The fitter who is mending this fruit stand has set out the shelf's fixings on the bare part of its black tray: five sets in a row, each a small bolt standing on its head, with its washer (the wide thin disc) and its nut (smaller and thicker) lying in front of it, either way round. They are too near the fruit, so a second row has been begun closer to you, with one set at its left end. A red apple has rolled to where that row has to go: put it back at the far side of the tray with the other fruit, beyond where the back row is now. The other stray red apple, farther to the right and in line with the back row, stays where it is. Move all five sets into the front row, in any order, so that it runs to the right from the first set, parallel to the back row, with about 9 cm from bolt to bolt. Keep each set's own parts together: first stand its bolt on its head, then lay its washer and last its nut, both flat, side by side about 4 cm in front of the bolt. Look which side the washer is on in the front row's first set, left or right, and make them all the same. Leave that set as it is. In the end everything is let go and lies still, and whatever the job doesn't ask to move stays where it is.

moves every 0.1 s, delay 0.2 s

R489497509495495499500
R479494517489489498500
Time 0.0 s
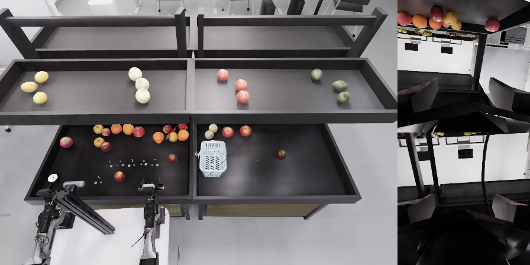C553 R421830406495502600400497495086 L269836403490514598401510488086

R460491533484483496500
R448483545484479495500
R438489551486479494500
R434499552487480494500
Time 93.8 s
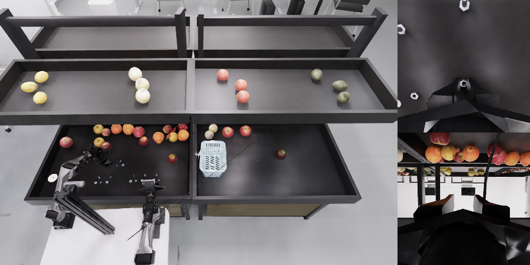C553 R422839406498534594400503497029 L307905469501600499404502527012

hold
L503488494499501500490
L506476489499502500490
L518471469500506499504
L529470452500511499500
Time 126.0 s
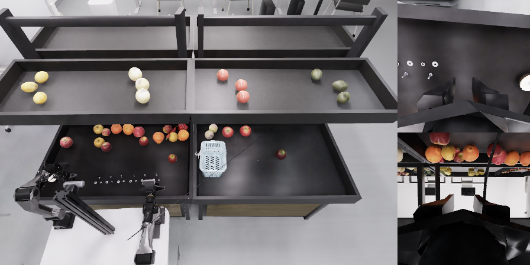C553 R422839406498534594400503497029 L270865421501599512400502492029

done
